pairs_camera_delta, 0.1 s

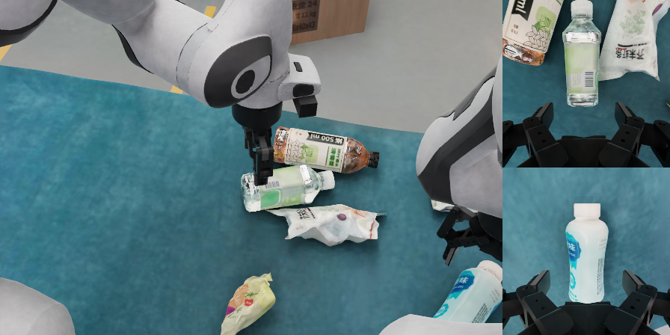R 319 151 815, -5 75 66, 77 45 -45, 85. L 7 -10 958, -1 66 75, 19 74 -65, 74. Camera 829, 0 -65 -76

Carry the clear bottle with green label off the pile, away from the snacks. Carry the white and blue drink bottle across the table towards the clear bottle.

R: position x=-2 y=+38 z=+34 rotation rx=-0.2 ry=+0.1 rz=+0.1 grip=-1 | L: position x=-1 y=+30 z=+41 rotation rx=+0.2 ry=+0.2 rz=-0.1 grip=+1
